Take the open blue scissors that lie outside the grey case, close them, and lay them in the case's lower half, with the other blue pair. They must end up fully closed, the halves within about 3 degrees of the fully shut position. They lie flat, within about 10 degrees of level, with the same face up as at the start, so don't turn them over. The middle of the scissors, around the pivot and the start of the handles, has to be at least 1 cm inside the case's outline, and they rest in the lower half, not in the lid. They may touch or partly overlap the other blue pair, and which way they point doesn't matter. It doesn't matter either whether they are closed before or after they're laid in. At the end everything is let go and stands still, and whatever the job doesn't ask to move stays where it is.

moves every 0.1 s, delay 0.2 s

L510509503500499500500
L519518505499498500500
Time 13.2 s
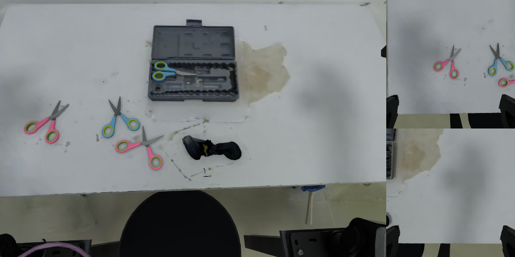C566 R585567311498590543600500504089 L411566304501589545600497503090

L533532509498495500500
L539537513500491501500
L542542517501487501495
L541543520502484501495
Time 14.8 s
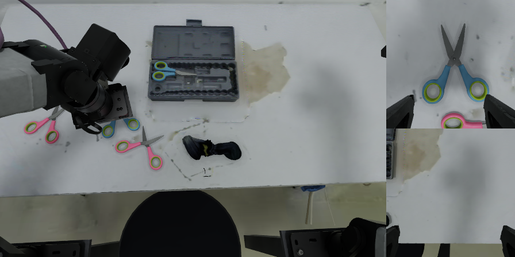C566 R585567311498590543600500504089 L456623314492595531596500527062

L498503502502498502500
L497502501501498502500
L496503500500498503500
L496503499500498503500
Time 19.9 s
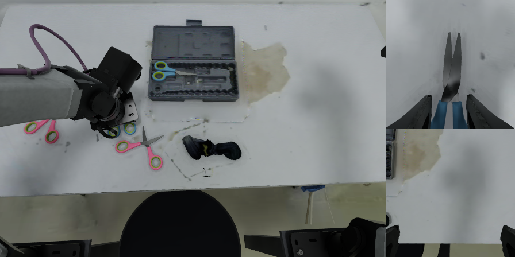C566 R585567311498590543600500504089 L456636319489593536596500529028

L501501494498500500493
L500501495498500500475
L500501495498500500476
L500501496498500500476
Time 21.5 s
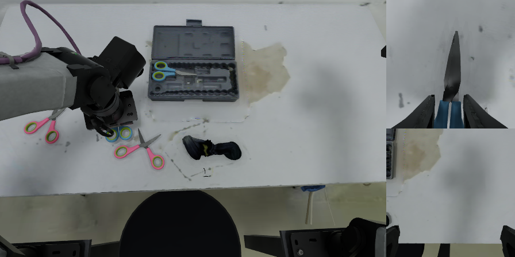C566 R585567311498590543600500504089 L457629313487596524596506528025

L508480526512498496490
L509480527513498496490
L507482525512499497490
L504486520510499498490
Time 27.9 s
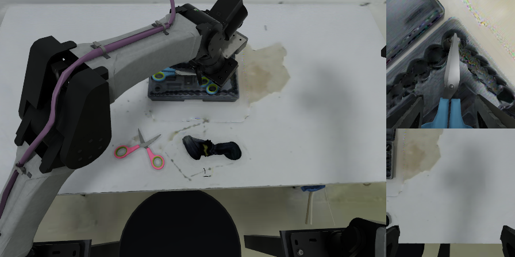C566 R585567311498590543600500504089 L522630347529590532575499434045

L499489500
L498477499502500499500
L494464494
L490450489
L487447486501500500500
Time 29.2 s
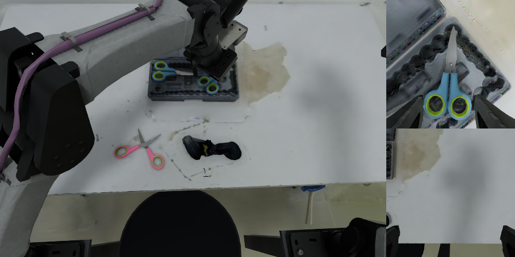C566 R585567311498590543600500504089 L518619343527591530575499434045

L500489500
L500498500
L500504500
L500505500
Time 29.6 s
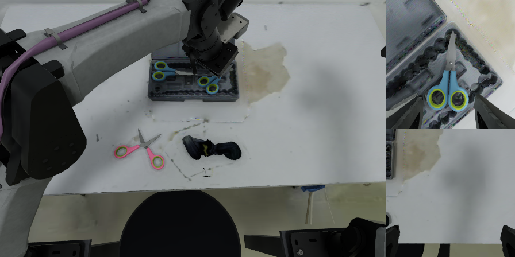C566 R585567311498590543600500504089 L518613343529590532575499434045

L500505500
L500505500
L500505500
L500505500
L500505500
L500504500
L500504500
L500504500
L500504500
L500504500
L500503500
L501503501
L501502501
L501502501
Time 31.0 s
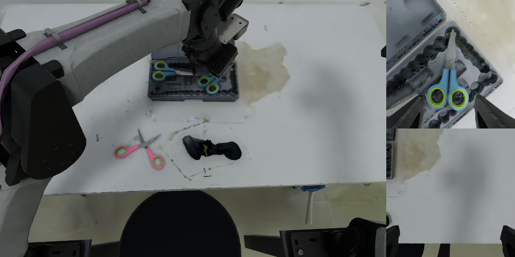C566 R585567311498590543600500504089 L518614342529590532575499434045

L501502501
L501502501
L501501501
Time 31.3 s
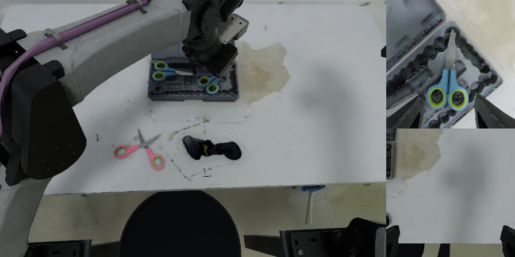C566 R585567311498590543600500504089 L518614342529590532575499434045

done
